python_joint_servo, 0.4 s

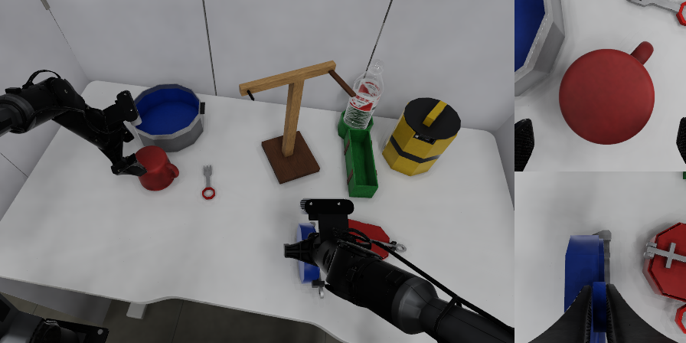R joints 43 88 -39 -40 27 68, 258 -122 109, 49 11 -87, 20 -98 -1, 8. L joints 8 107 -72 -23 52 75, 392 301 112, 19 -28 -94, -80 -60 1, 99. Camera 20 -46 716, 52 9 -85, 17 -98 0
right.servo_j([0.742, 1.530, -0.672, -0.691, 0.468, 1.192])
right.gripper.move(0.008)
left.servo_j([0.137, 1.870, -1.262, -0.405, 0.903, 1.314])
left.gripper.move(0.099)

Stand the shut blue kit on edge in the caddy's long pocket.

right.servo_j([0.741, 1.530, -0.672, -0.698, 0.466, 1.205])
right.gripper.move(0.000)
left.gripper.move(0.100)
